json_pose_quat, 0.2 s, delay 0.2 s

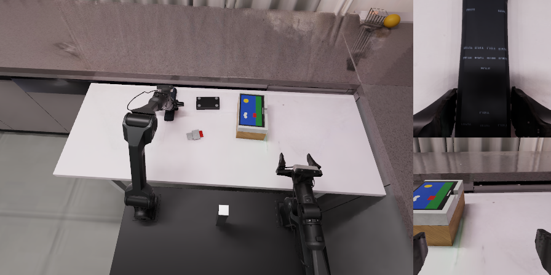R 182 -288 169, 99 1 -16, 1 -100 -2, 100. L 509 260 16, 49 1 -87, 4 -100 0, 48. Camera -181 37 947, 48 2 -88, 5 -100 0
{"right": {"position": [0.182, -0.288, 0.169], "rotation": [0.009, -0.761, 0.003, -0.649], "gripper": 0.100}, "left": {"position": [0.509, 0.260, 0.016], "rotation": [0.003, -0.967, -0.019, -0.254], "gripper": 0.048}}

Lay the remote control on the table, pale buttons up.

{"right": {"position": [0.190, -0.267, 0.181], "rotation": [0.016, -0.745, -0.070, -0.663], "gripper": 0.079}, "left": {"position": [0.498, 0.252, 0.045], "rotation": [-0.012, -0.970, -0.026, -0.243], "gripper": 0.004}}
